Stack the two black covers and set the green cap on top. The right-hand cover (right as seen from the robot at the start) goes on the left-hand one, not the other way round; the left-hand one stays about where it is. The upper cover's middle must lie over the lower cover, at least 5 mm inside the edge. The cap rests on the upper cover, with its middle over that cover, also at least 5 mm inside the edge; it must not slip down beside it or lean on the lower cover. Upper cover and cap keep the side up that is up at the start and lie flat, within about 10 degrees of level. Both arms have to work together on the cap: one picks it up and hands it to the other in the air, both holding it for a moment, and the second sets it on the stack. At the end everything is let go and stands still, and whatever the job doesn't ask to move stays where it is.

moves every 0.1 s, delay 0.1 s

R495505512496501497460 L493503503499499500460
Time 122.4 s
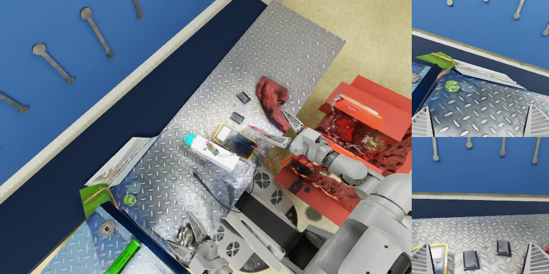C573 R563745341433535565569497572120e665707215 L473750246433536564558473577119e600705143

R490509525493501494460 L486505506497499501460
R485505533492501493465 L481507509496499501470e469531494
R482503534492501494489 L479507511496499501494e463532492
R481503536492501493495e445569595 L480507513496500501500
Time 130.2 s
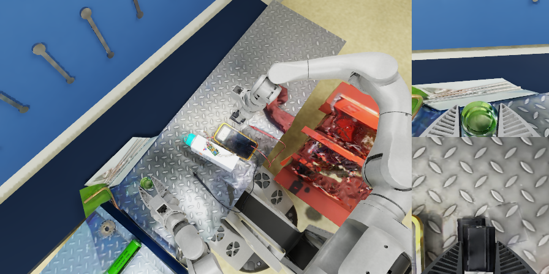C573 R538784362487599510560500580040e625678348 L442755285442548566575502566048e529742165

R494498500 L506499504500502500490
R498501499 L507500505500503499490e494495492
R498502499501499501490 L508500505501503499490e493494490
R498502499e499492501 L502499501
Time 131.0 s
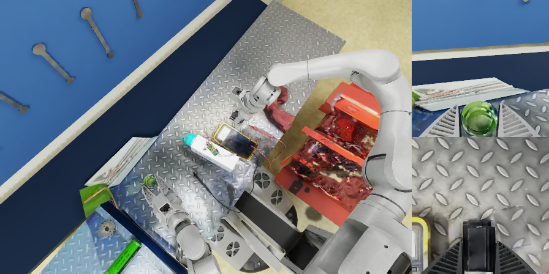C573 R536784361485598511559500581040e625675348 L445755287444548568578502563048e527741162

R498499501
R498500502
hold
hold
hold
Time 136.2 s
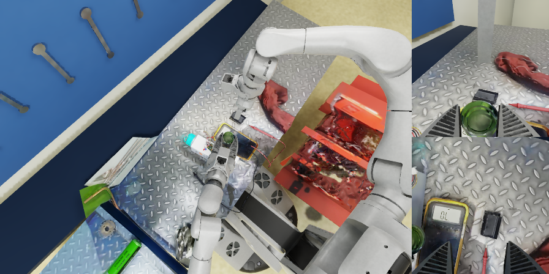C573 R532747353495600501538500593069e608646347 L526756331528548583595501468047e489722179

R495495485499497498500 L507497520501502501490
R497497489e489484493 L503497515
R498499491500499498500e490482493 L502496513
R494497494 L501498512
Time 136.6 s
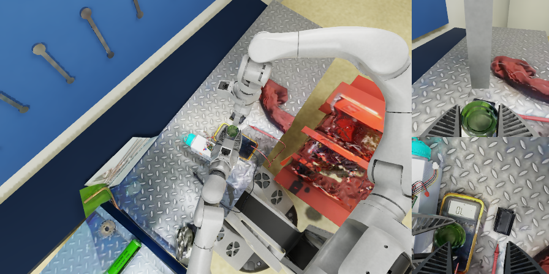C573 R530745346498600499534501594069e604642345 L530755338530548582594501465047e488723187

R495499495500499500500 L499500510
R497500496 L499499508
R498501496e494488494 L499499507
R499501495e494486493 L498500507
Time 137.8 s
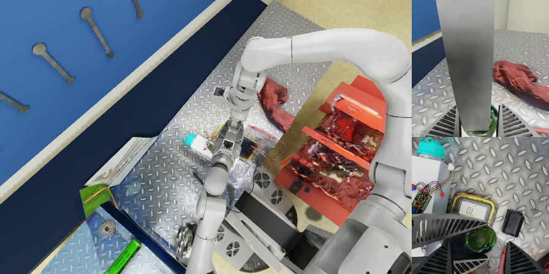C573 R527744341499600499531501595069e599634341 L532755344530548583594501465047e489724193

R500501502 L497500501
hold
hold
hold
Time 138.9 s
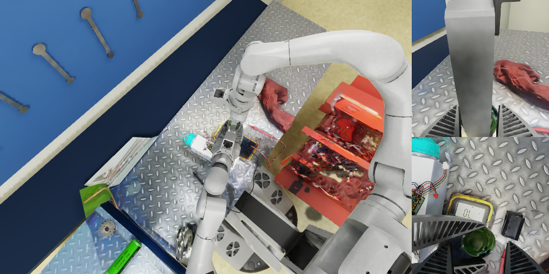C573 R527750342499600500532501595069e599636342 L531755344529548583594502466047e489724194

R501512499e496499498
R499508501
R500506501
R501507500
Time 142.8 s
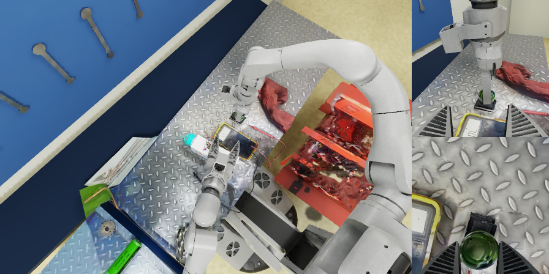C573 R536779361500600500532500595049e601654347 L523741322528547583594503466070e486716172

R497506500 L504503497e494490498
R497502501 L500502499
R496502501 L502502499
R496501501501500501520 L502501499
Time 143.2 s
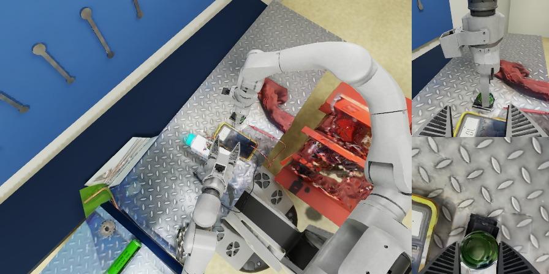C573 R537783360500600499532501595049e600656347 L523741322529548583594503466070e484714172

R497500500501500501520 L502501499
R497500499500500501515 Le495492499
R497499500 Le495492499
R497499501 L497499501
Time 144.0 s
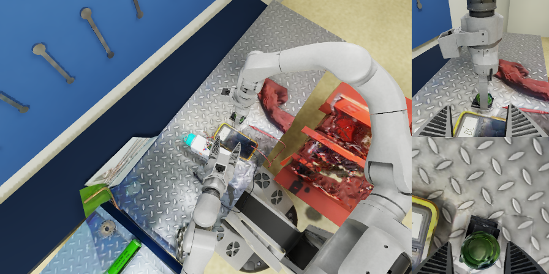C573 R536783360499600500532500595069e600656347 L524741322529548583594502466070e483713171

R499479500
R501472499
R501471499
R501474499
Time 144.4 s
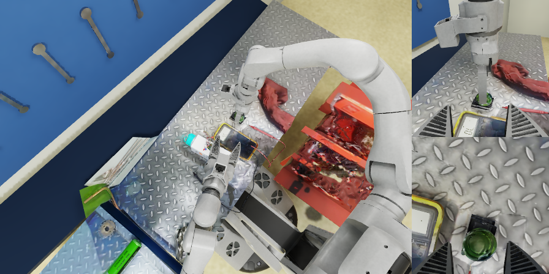C573 R536775361499600500532500595069e601652347 L524741322529548583594502466070e483712171

R500478499 Le496493499
R500486499 Le496493499
R500489498 L497499500
R501489498
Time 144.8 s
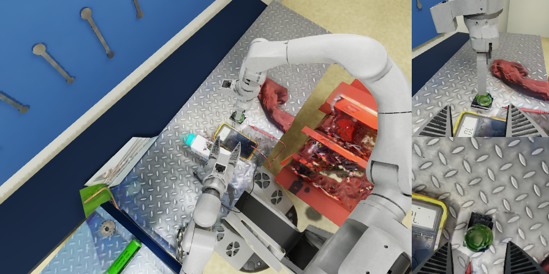C573 R536768361499600500532500595069e602648346 L524742322529548583594502466070e482711171

R501489498e499487497
R500491498e498487496
R498492499
R499494499
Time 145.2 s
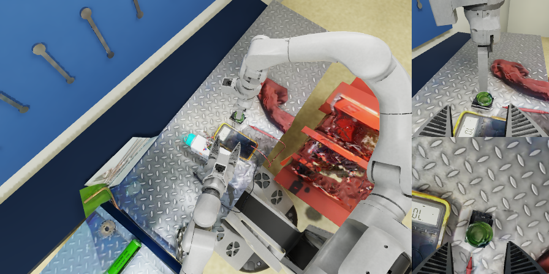C573 R536764361499600500532500595069e602644345 L523742322529548583594502466070e482711171

R501495499
R502495498 Le496494500
R503495498 Le496494500
R503497498e498491497 L498500501
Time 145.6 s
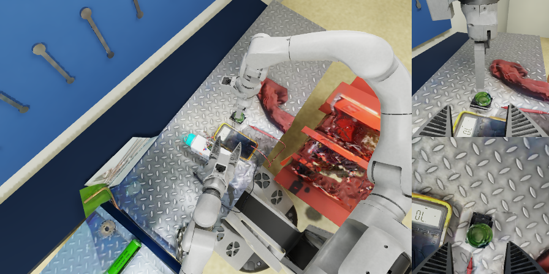C573 R535762361498600501532500595069e602643345 L524741321529548583594502465070e482710171

R503499498e498492497
R498499499
hold
R501501498
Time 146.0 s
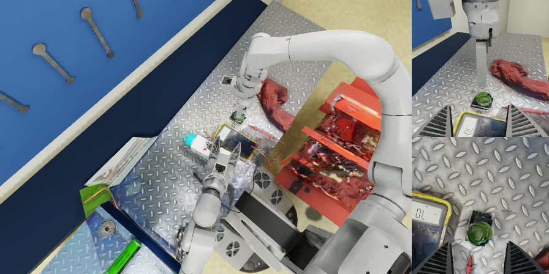C573 R535761361499600500532500595069e601641344 L524742322529548583594502465070e482710171

R501501499
hold
hold
hold
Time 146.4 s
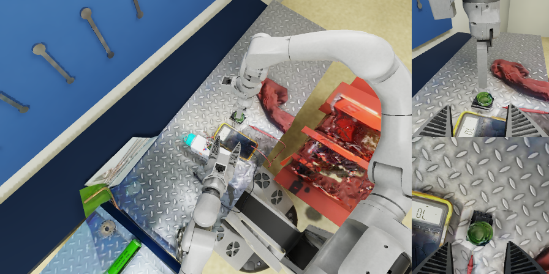C573 R535762360499600500532500595069e601641344 L524742322529548583594502466070e481709171

hold
hold
hold
hold
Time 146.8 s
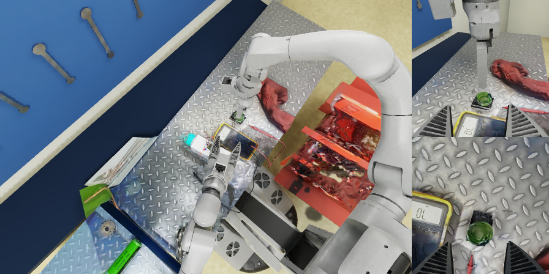C573 R535762361499600500532500595069e601641344 L524742322529548583594502466070e481709171

hold
hold
hold
hold
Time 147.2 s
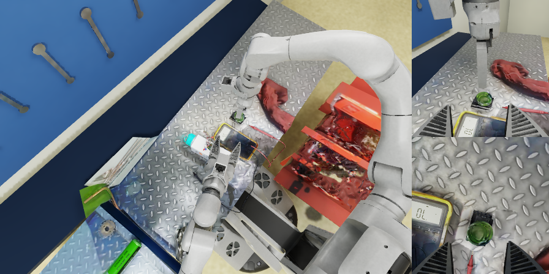C573 R535762361499600500532500595069e601641344 L524742322529548583594502466070e481709171

done
